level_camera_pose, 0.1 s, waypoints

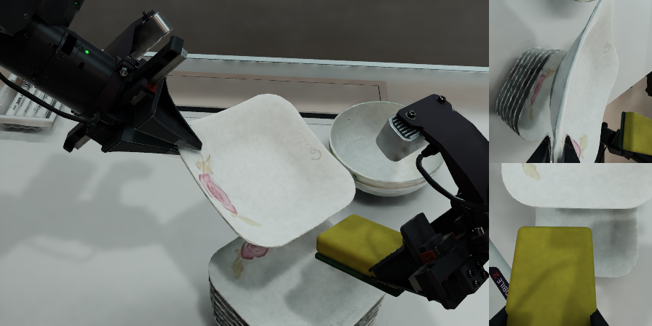R 126 373 240, -53 82 22, 70 28 66, 47. L -57 376 371, 72 69 0, 69 -72 -10, 9. Camera 609, 0 74 68, 100 0 0
R531593310447582522570528566047 L486594343572569500569428490009

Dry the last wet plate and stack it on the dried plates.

R531593310448582524571526565002 L487592340571570499570429489000
